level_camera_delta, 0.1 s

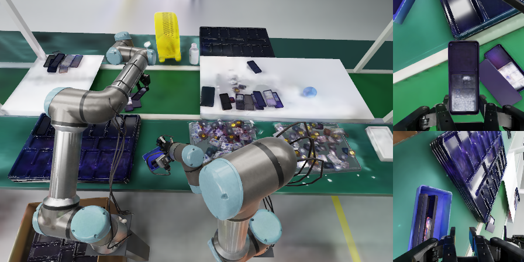R -150 906 529, -52 67 53, -47 -74 48, 27. L -291 932 938, 20 96 -21, -91 26 33, 52. Camera 1039, 2 82 57, 100 -3 0

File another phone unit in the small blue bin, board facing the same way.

R500500500500500500499 L560498421494514486482
